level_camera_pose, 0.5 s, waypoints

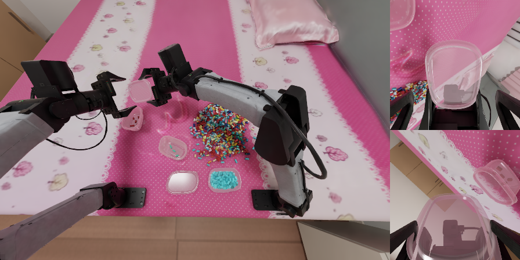R -193 375 336, -88 44 16, 21 69 -69, 83. L -253 362 306, 43 58 70, -22 -68 70, 97. Camera 552, 0 92 40, 100 0 0
R452594334412544516521569431083 L437590326543558570478432570097

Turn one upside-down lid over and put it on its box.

R452594334412544516521569431079 L433599333542558569478432570098
